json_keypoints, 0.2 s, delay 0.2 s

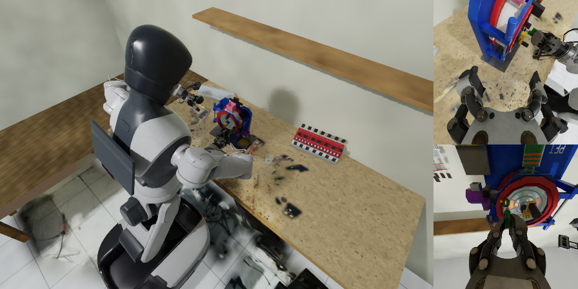R 469 -24 149, 99 11 1, -11 99 -1, 8. L 472 222 231, 40 -75 -53, -81 -56 18, 99. Camera -269 -590 1164, 47 43 -77, 67 -74 0
{"right": {"points": [349.6, -37.7, 148.5, 470.4, -38.1, 149.4, 467.3, -10.6, 149.2]}, "left": {"points": [423.8, 311.4, 294.6, 423.8, 188.1, 242.1, 520.1, 254.9, 220.5]}}

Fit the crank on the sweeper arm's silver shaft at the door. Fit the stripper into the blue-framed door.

{"right": {"points": [351.8, -38.8, 146.8, 472.2, -36.7, 146.7, 470.2, -16.8, 146.6]}, "left": {"points": [423.9, 311.4, 294.5, 423.5, 187.9, 242.1, 520.5, 255.1, 220.5]}}
